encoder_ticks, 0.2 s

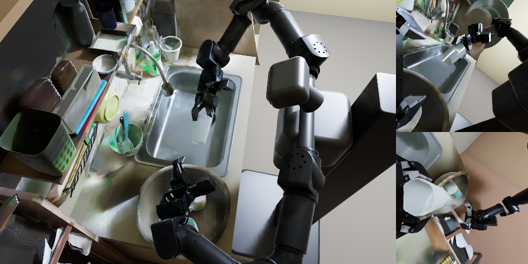R joints -107 -55 133 -116 -27 -30 7, 351 -11 351, 0 95 -32, 69 24 68, 70. L joints -56 81 -70 -104 29 -47 -56, 348 200 372, -7 -88 -48, -62 42 -67, 107. Camera 237 624 1336, 11 -51 -85, -98 -21 0
833,1424,3564,731,1743,1704,2132,70,1407,2969,1249,864,2375,1515,1409,107

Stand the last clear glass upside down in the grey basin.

870,1449,3534,751,1741,1664,2073,53,1432,2952,1240,858,2402,1499,1490,106
